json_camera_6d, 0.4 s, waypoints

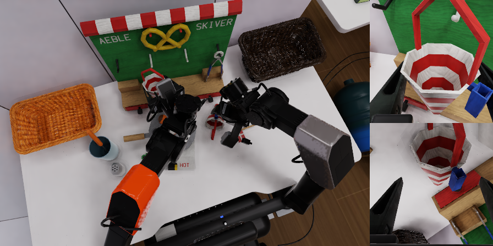R 137 -26 800, -34 10 94, -89 -37 -28, 84. L -91 -119 718, -53 -74 41, 85 -49 20, 71. Camera 845, 0 -27 -96
{"right": {"position": [0.137, -0.026, 0.800], "rotation": [-0.318, 0.923, -0.215, -0.886, -0.370, -0.279], "gripper": 0.084}, "left": {"position": [-0.091, -0.119, 0.718], "rotation": [-0.051, -0.456, -0.888, 0.846, -0.492, 0.204], "gripper": 0.071}}

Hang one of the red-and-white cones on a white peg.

{"right": {"position": [0.137, -0.025, 0.800], "rotation": [-0.319, 0.923, -0.215, -0.885, -0.371, -0.280], "gripper": 0.085}, "left": {"position": [-0.096, -0.140, 0.741], "rotation": [-0.044, -0.474, -0.879, 0.840, -0.494, 0.225], "gripper": 0.030}}
